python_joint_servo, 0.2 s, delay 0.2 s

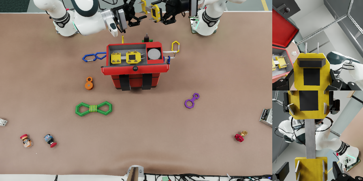R joints 98 -8 -45 -138 106 115 -78, 189 58 411, -39 92 -1, 46 19 -87, 89. L joints -30 -44 -22 -159 -146 141 77, 292 96 474, 39 -92 0, -47 -19 86, 71. Camera 863 31 1039, -33 -2 -94, -1 100 -2
right.servo_j([1.709, -0.135, -0.793, -2.401, 1.857, 2.011, -1.354])
right.gripper.move(0.089)
left.servo_j([-0.530, -0.767, -0.390, -2.777, -2.556, 2.467, 1.339])
left.gripper.move(0.071)

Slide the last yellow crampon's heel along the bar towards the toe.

right.servo_j([1.709, -0.132, -0.793, -2.401, 1.856, 2.012, -1.363])
right.gripper.move(0.047)
left.servo_j([-0.530, -0.766, -0.391, -2.776, -2.556, 2.468, 1.339])
left.gripper.move(0.030)
